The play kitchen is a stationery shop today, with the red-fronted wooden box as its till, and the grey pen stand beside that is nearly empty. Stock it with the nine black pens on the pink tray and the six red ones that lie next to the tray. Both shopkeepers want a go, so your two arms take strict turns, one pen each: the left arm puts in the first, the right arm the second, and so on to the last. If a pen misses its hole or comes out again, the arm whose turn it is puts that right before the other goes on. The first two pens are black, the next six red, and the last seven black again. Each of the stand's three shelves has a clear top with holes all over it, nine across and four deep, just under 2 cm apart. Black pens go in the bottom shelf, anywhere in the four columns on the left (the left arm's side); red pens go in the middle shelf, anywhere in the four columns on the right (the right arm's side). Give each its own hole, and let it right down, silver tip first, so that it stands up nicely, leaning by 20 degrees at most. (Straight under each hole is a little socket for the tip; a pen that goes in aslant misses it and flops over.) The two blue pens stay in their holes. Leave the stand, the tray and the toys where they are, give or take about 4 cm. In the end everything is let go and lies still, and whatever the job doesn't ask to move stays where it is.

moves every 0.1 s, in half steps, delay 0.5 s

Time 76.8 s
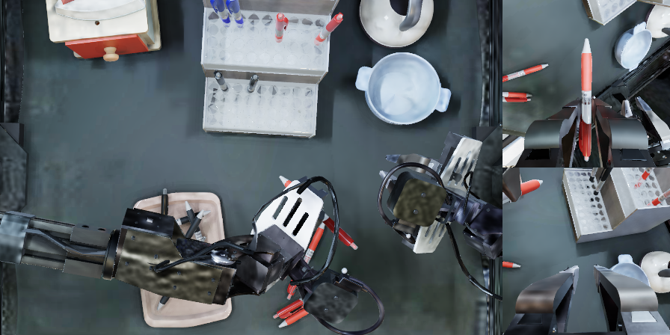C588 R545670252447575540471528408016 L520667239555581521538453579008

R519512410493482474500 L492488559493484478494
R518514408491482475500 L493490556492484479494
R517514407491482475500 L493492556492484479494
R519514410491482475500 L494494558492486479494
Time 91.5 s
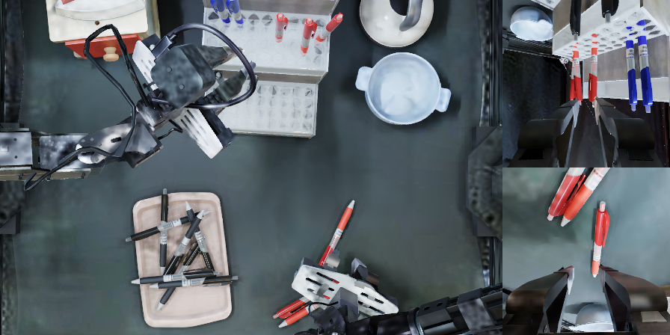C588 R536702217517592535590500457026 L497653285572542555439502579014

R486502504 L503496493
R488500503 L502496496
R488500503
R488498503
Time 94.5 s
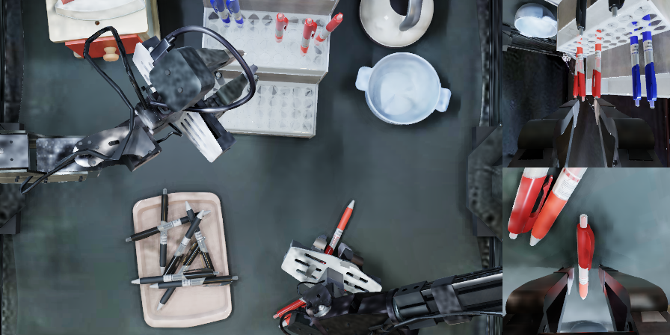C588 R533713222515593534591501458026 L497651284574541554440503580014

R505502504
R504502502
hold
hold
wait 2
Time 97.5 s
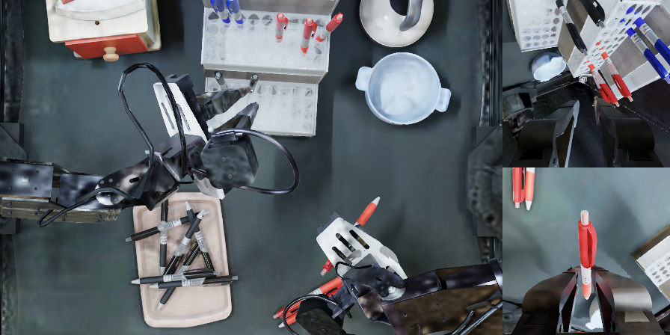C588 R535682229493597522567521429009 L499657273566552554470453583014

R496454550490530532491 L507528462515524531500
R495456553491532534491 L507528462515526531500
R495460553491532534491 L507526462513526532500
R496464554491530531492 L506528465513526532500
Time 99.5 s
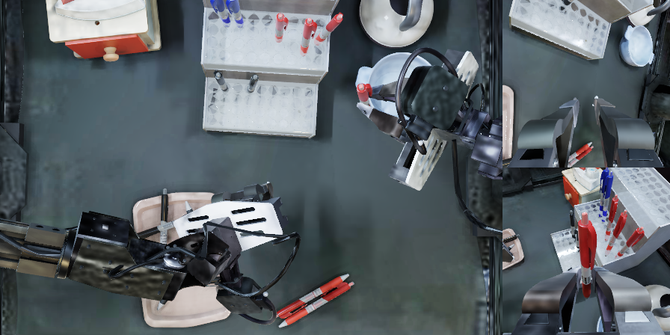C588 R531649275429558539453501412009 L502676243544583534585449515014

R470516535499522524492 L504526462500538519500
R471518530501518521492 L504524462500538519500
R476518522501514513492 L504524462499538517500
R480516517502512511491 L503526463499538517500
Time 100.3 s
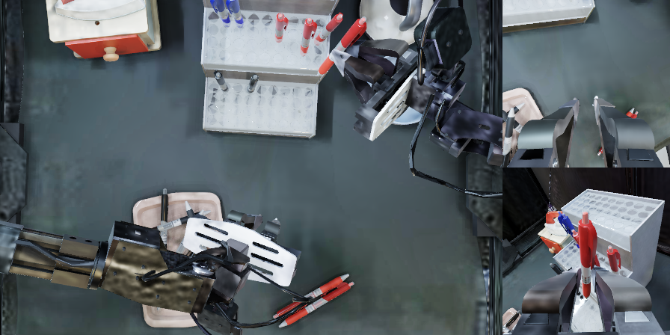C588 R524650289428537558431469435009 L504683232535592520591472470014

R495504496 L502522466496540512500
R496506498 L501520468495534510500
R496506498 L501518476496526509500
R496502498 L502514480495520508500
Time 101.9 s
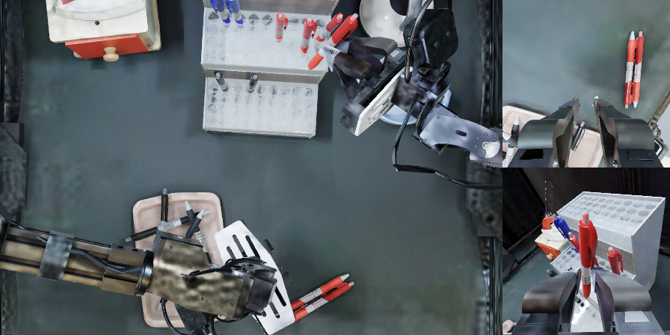C588 R521652290429535561430468437009 L507692216521598498551487415014

L498504501
L499504503
L498504504
L498504504
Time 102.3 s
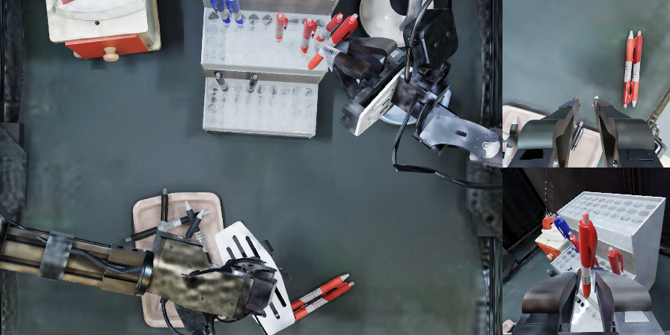C588 R521652290429535561430468437009 L506692215521598497551486415014

L498504504
L499502503
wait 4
R500500500504500495492 L512502485500502500504
R501500502508502490492 L524504471
R501504502512502485492 L540508451
R499506498514500482492 L548510434
R500504500512500485492 L542506436
R500506500510502486492 L535510440
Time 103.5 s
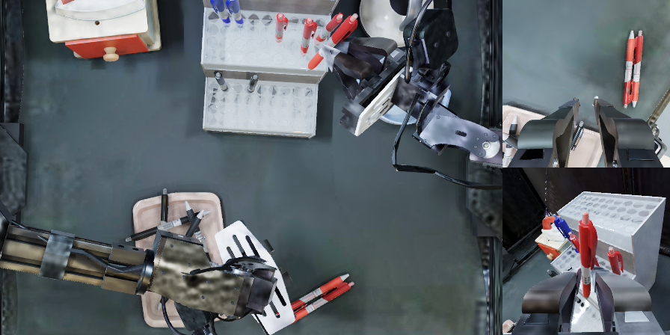C588 R522652290429535561430468436009 L506693216521598497551486415015

R498506501510502486492 L533510451
R497504499509500487492 L529512456
R500506500508500490492 L523506462
R500504500506500494492 L519498467
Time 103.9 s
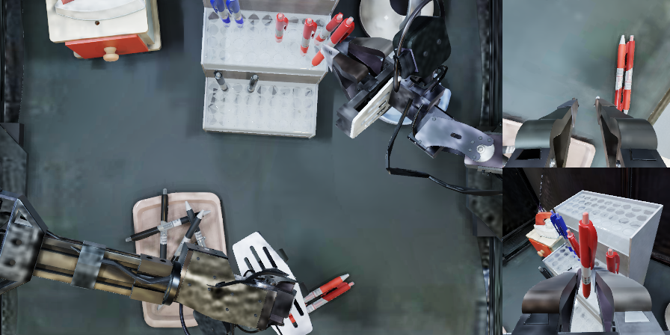C588 R522653291432536564427480435009 L513696210520598497552487415017

R500502500504500495492 L515498472
R499502498504500495492 L513498475
R500502500504500495492 L511500476
R499502498504500495492 L511498476
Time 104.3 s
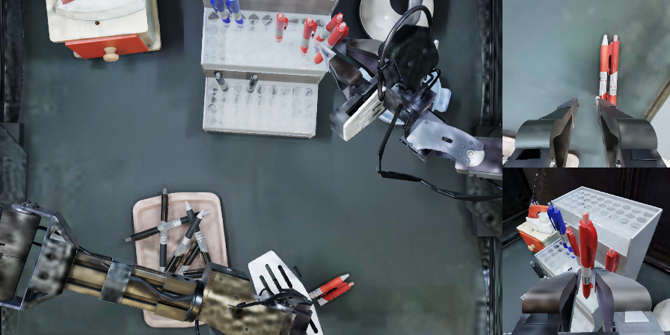C588 R522655291436538567425491434009 L518701204519598497551488415017

R500502500504500495492 L510498475
R500502500504500495492 L510498475
L507492477
L506488480
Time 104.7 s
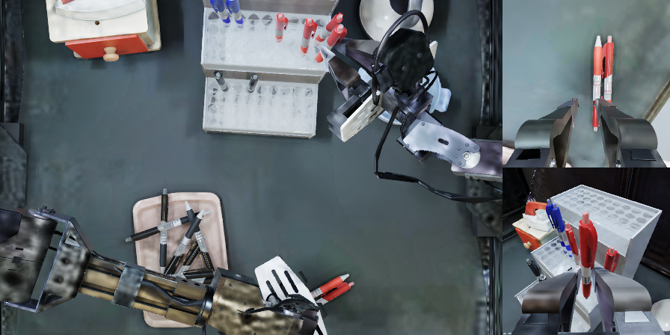C588 R522655291437538568425496434009 L520704202519598497551488415017

R499496498 L503486482
L503482482
L504484483
L503484482
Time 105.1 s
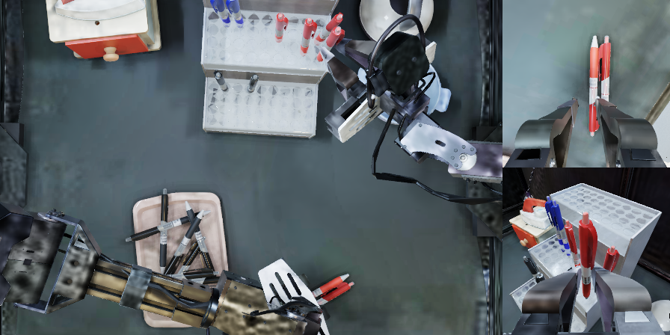C588 R522656291438538569425499433009 L521706201519598497551488415017

L503486486
L502490492
L502490496
L503494501
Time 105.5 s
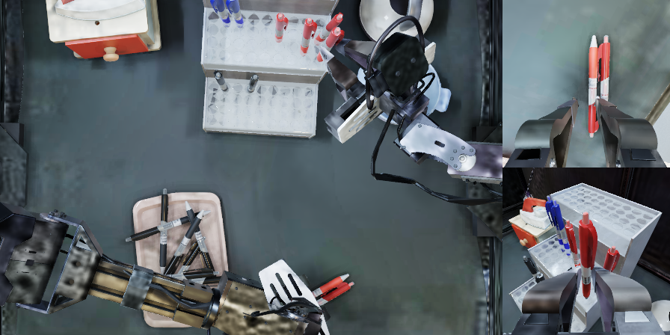C588 R522656291438538569425499433009 L521706200520598497551487415017

L503494501
hold
L503494501
hold
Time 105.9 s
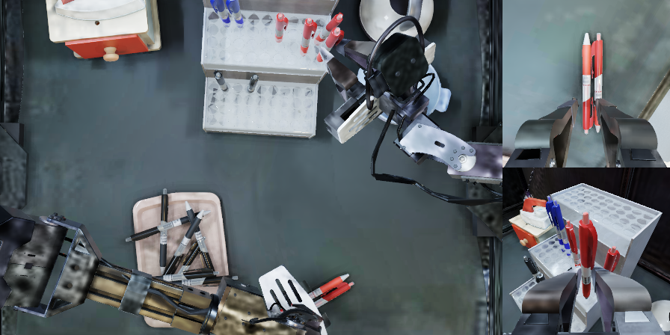C588 R522656291438538569425500433009 L521705198520598497551487415017

hold
L500496500
hold
R502520499498500497492 L501512502499500503500
R504534500499502494492 L500526500
R503534498 L500528500
R506536499 L499536503
R506538499 L501538502
R507542500 L500540500
R507540500 L502538503
R507532500 L502528503
R506530501 L501526502
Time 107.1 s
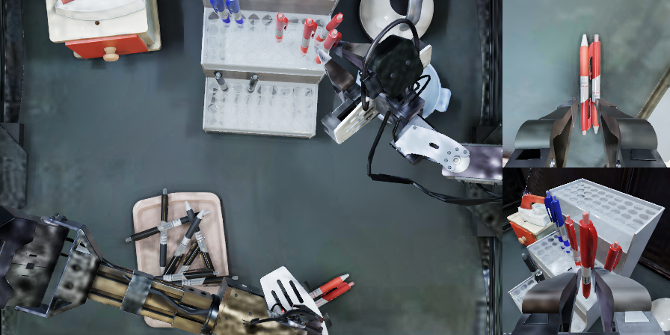C588 R521658291439539569425500434009 L522705198521598496551486415017

R507530500 L500528500
R507532500 L501528502
R507528500 L501526502
R504520500500498500492 L501524502
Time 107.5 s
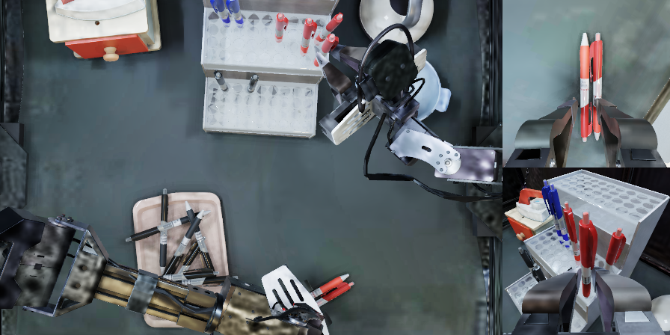C588 R521663291439539569425500434009 L522709198521598497551486415017

R502514499500498504492 L504524502
R503512501 L504520502
R504514500 L499518503
R507514503 L498516504
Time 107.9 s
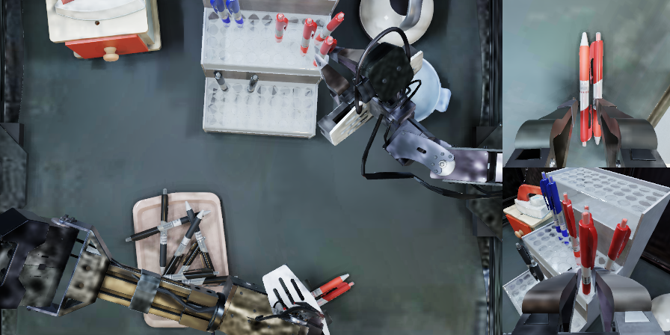C588 R521665291439539569425500434009 L523710198521598497551486415017

R506512501 L497516502
R507512500 L498516504
R507512503 L497516502
R506508501 L497514502
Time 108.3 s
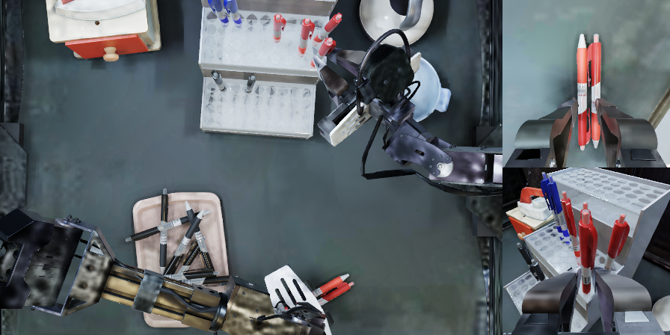C588 R521665291437537569425498433009 L524711197521598496551486415017

R504504502 L495514503
R503504501 L496516505
L497514502
L496514505
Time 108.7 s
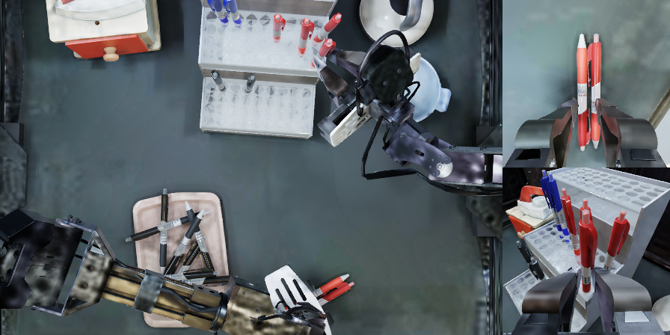C588 R521666291438537569426498433009 L524711197521598496551486415017

L496514505
L494514501
L496514505
L496514505
L495512503
L496516505
L496514505
L495514503
R500498500500500500514 L495516503
R501498502500500500507 L495516503
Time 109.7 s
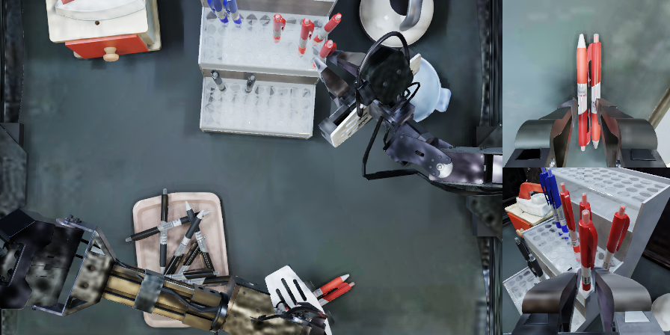C588 R521667290438538568426499433009 L524711197521598496551486415017

L495514503
L496514505
L493514504
L495514503
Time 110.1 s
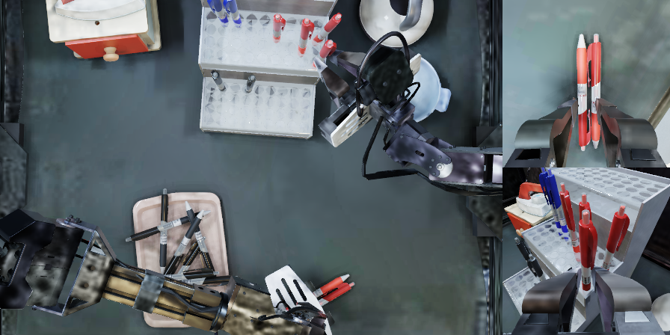C588 R521667291438538568426499433010 L524711197521598496551486415017

L495514503
R509500487 L495514503
R518500477 L493516504
R529498463498500497500 L496514505
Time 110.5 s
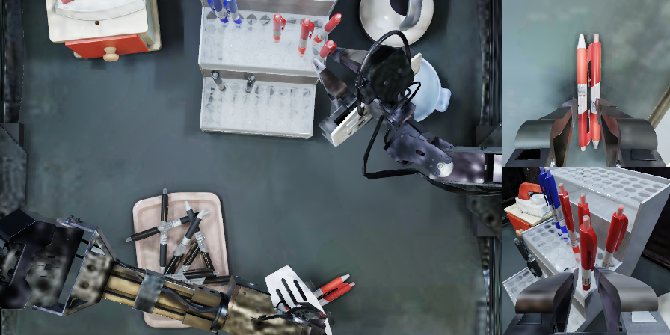C588 R522667291438538569426499433016 L524711197521598496551486415017

R532494454494498494500 L495514508
R544476453488500489500 L495514503
R551462454482500486500 L495514503
R552442458478500488500 L496514505
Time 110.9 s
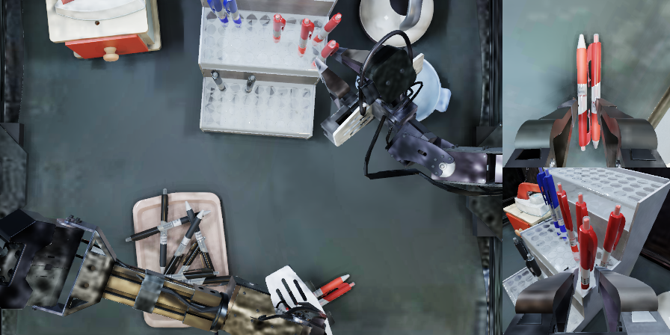C588 R523667290438538569425498434016 L524711197521598496551486415017

R545430462476502489500 L494516506
R536432468479502489500 L495512503
R530440469480500491500 L495516503
R514462477486500497500 L494512506
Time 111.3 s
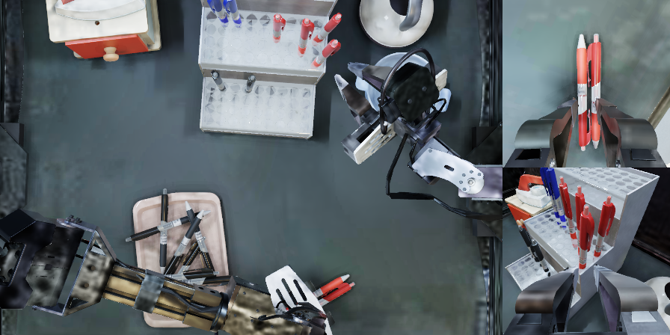C588 R532663283442546567425502434016 L524711197521598496551486415017

R500480486491498501500 L493516504
R491490489 L496512505
R491492494 L493514504
R490492495 L493514504
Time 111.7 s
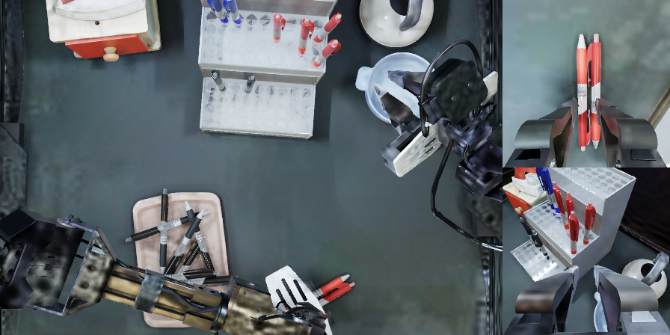C588 R540654279447556563424502435016 L524711197521598496551486415017

R489492497 L495514503
R490494495 L494512506
R493496497 L496514505
R496498498 L496514505
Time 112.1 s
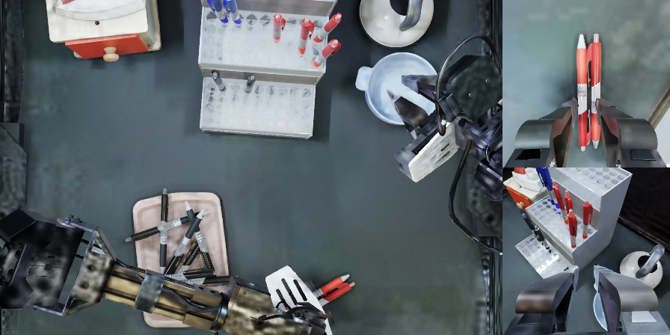C588 R542651277448560560424500435016 L524711197521598496551486415017

L495514503
L494516506
L494516506
L492502503
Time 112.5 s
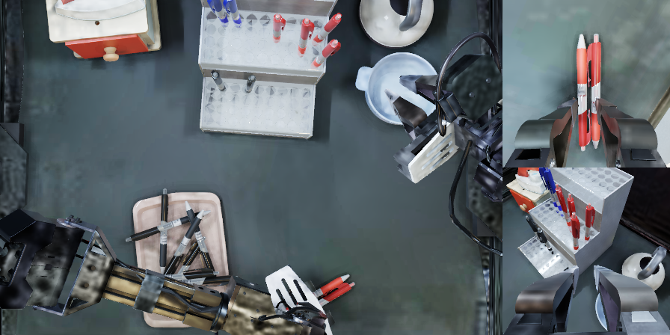C588 R541650277447560560425499434016 L524711197521598496551486415017

L490490506
L487472506
L484452505
L474446488
L469438473
L459438453
L450440439
L456444445
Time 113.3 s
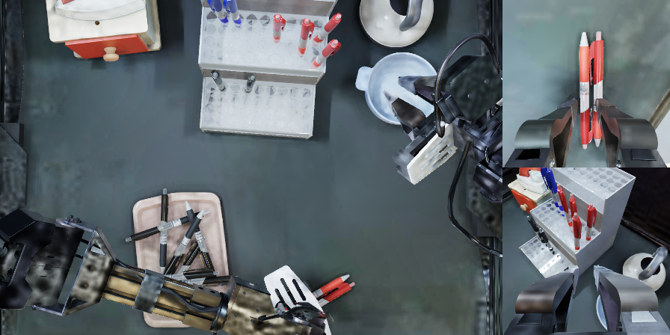C588 R541650277446560560425499434016 L523711198519598497551487415018

L461450456
L468454468
L474458474
L478460476
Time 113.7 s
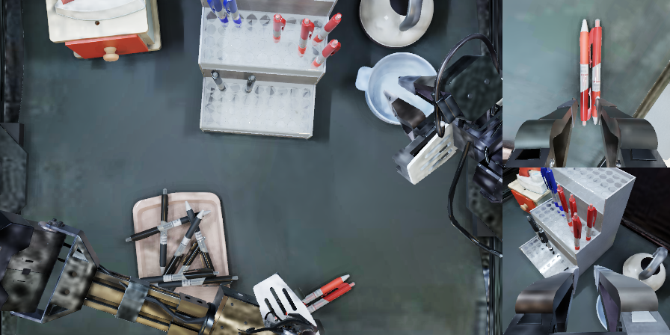C588 R541650277446560560425499434016 L517703193518598497552488415018

L481466481
L483468485
L486470485
L487470487
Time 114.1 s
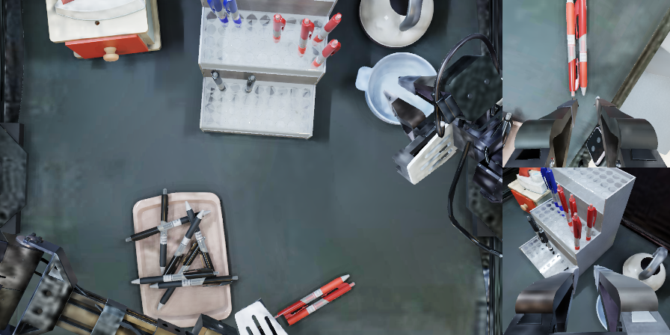C588 R541650277446560560425499434016 L512699187518598497551488415018

L483472485
L485470483
L487472487
L489476490
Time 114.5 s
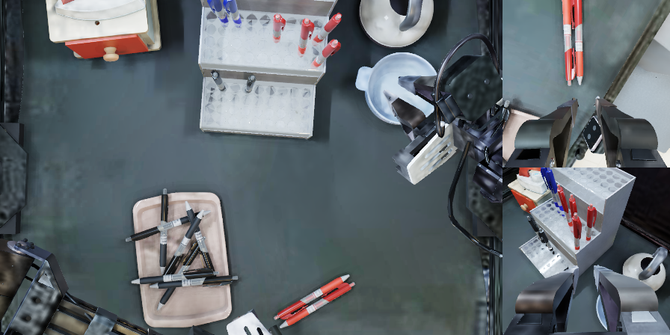C588 R541650277446560560425499434016 L509697184518598497551488415018

L492478495
L495480496
L494480499
L496478498
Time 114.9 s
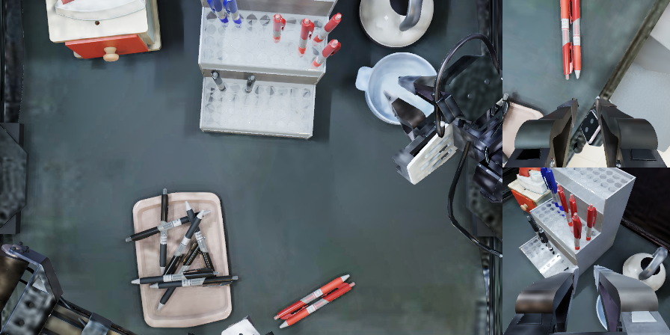C588 R541650277446560560425499434016 L508695182518598497551488415018

L496484498
L497494499
hold
hold
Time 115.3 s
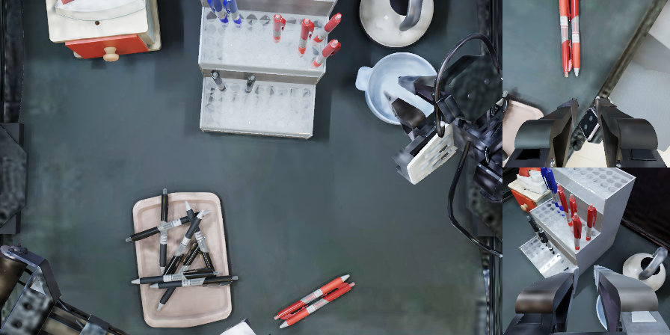C588 R541650277446560560425499434016 L507694181519598497551488415018

hold
hold
hold
hold
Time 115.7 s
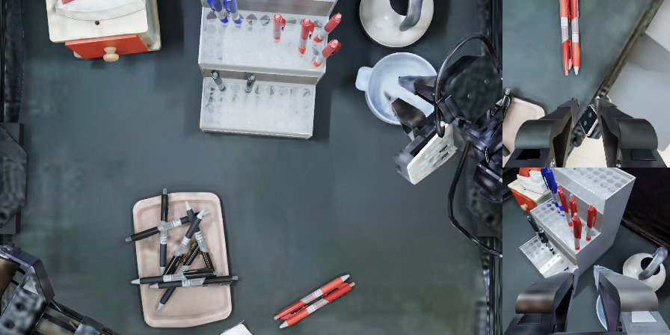C588 R541650277446560560425499434016 L507693181519598497551487415018

L505506511505500497509
L508512524511498495509
L510524531516498495506
L510532531516498495500
L507540526513498499500
L507538522512498500500
L504540518510500501500
L503542517508500502500
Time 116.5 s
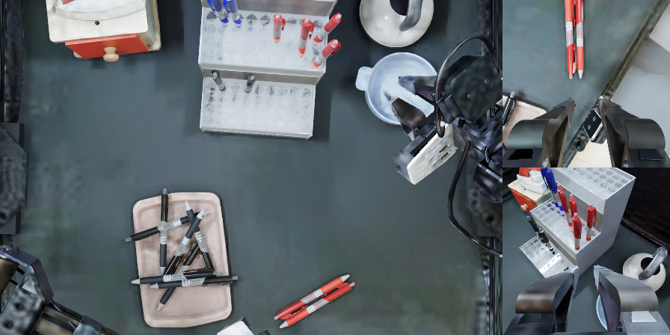C588 R541650277446560560425499434016 L507694184521598501551490415026

L501542513508500502500
L500544512509498504500
L501540509507500503500
L501540509507500503500
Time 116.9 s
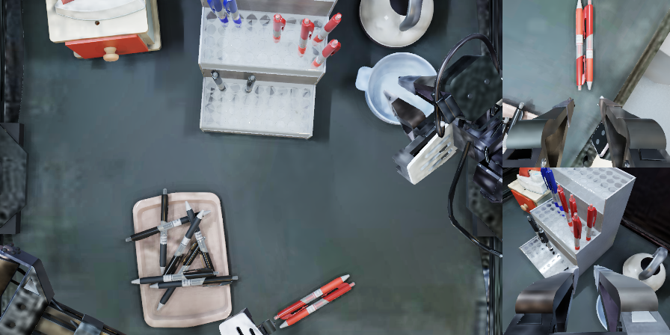C588 R541650277446560560425499434016 L509696188525597508552494415027

L501536509507500503500
L500532507505500504500
L497530507
L498526504
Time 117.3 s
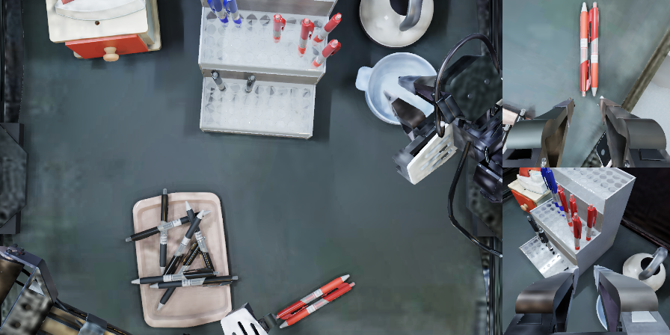C588 R541650277446560560425499434016 L509699189525596511552496415027

L497526502
L497526502
L498526504
L499516503
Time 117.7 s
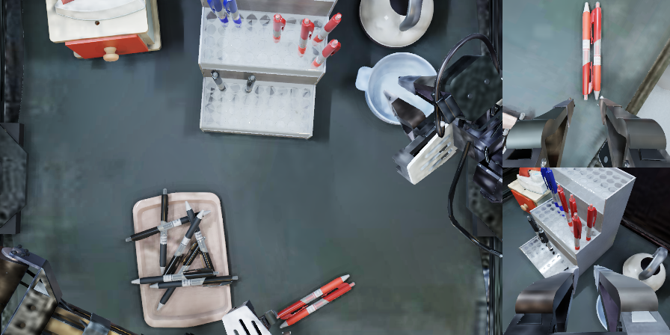C588 R541650277446560560425499434016 L510701190525596513552498415027

L499510503
L501504502
hold
hold
hold
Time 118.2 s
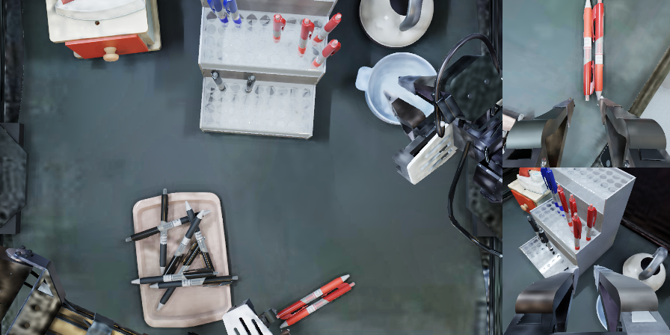C588 R541650277446560560425499434016 L510703190524596514552499415027

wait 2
L501514502
L501528506503500501500
L500526504
L501526509
L501524506
L503524508
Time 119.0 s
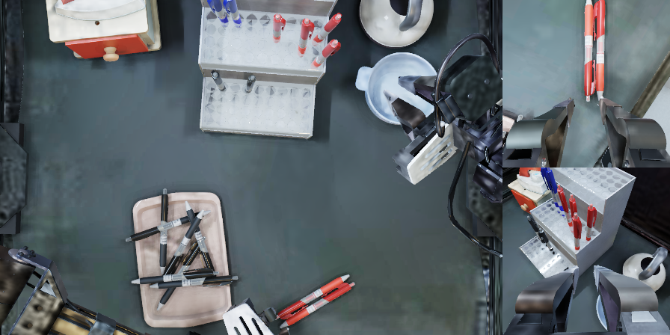C588 R541650277446560560425499434016 L510704191524596514552500415027

L505522508
L503516508
L504514507
L505514508
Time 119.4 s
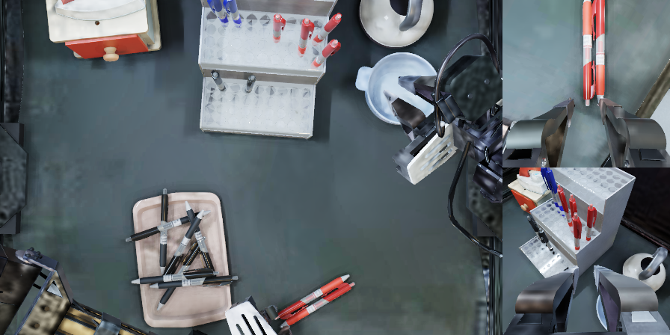C588 R541650277446560560425499434016 L510708191524596515552500414027

L505512508
L507512507
L508514509499496498500
L504516510
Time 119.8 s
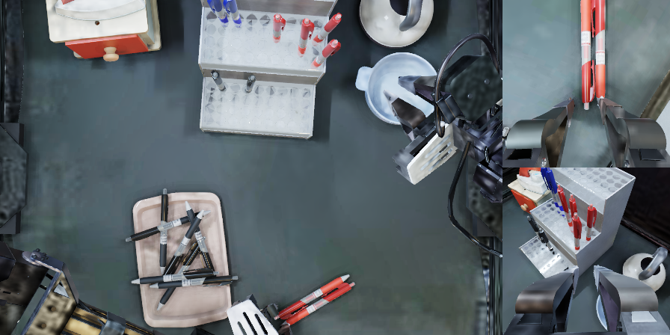C588 R541650277446560560425499434016 L511711190524596515551501414027

L502514511
L500514514
L500512514
L499514513
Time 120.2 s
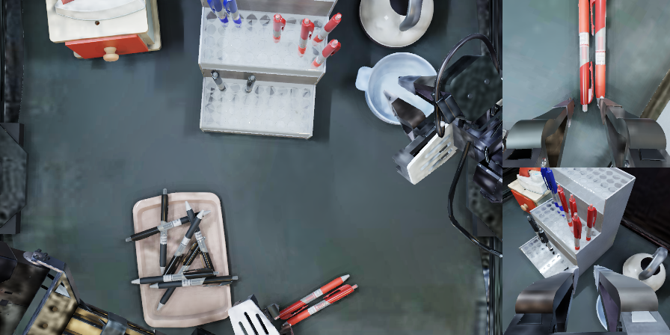C588 R541650277446560560425499434016 L511711190525596515551500414027

L500512514
L499512513
L498512515
L499512513
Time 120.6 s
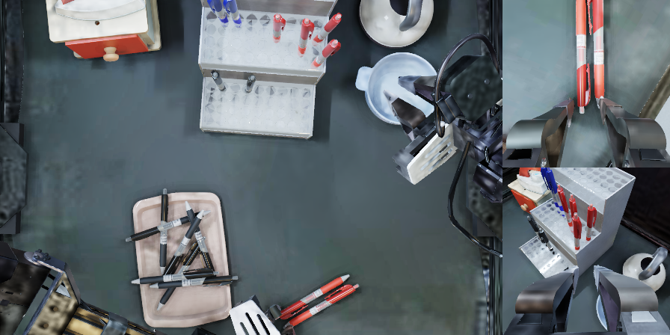C588 R541650277446560560425499434016 L512711190526596514551498414027

L496502512
L492488510
L489470509
L487452506
L469438500
L457424496
L440418491
L429416488
L435426487
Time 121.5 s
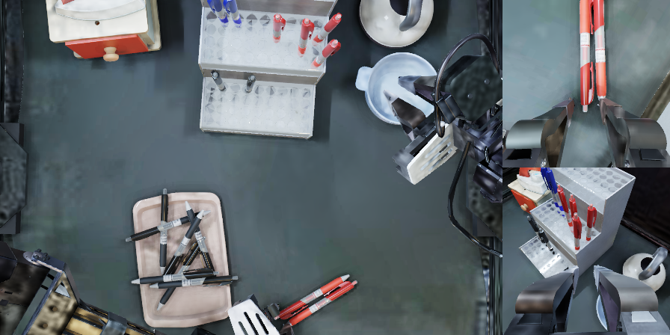C588 R541650277446560560425499434016 L510711191523596516552501415027

L448434488
L469458496
L485472495
L493482497
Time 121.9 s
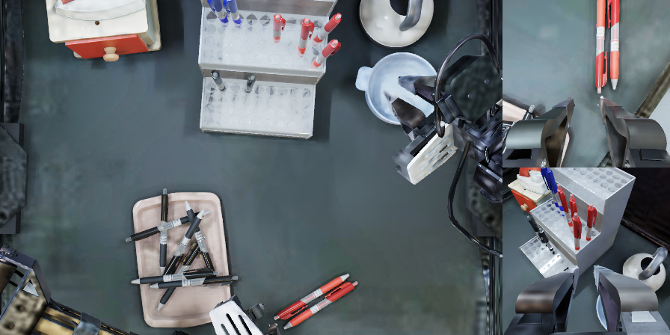C588 R541650277446560560425499434016 L503702192523596516553501415027

L496484498
L498482497
L497482495
L498486497
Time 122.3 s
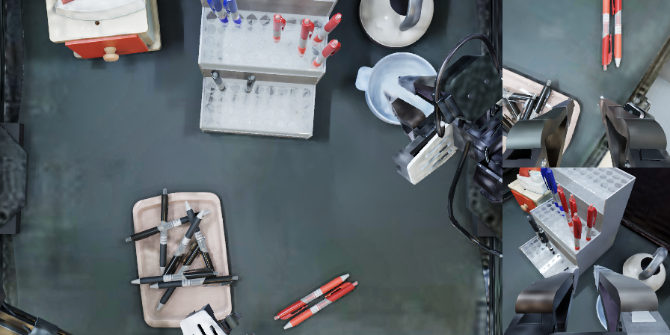C588 R541650277446560560425499434016 L495695191524596515553501415027

L498490497
L499494498
hold
hold
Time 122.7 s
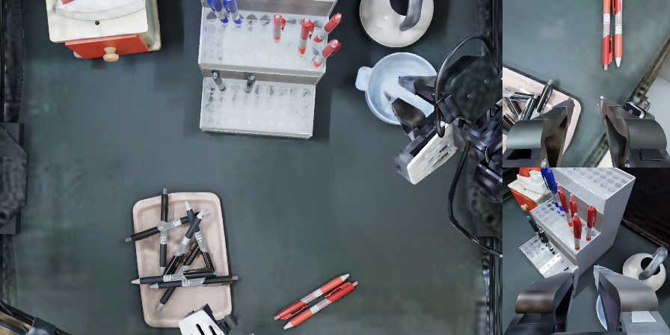C588 R541650277446560560425499434016 L495694191524596515553500415027

hold
hold
hold
hold
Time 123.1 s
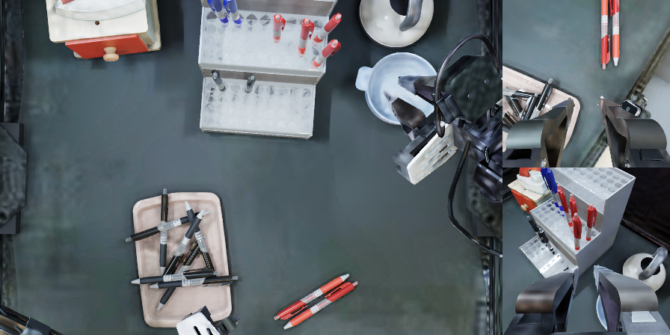C588 R541650277446560560425499434016 L495693191525596515553500415027

L517502504
L531502509
L560506517
L580516525
L565518525
L566522527
L570526522
L566530522
L561530526
L551532520
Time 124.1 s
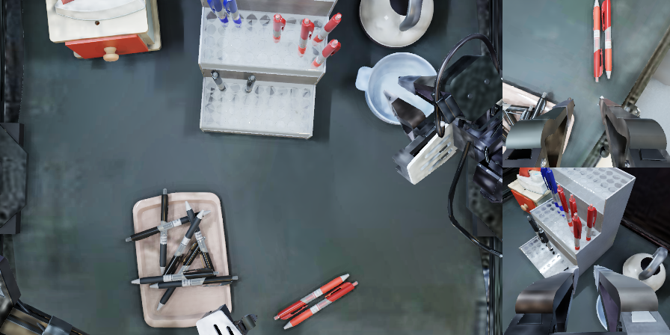C588 R541650277446560560425499434016 L503692192525596514552499415027

L543530516
L535526514
L527520514
L523520514
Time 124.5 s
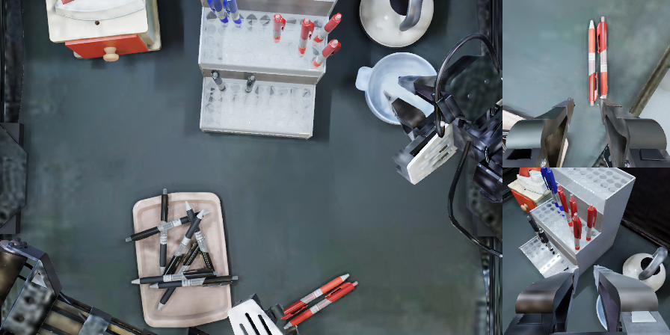C588 R541650277446560560425499434016 L514696195525596515552499415027

L522518512
L519520512
L520518513
L518520514
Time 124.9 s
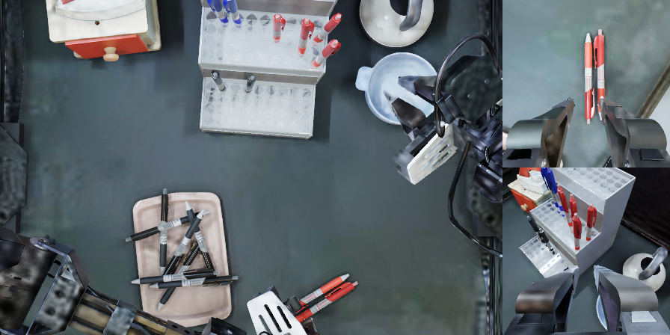C588 R541650277446560560425499434016 L519699196525596515552499415027

L517518513
L514512510
L511508510
L508508509
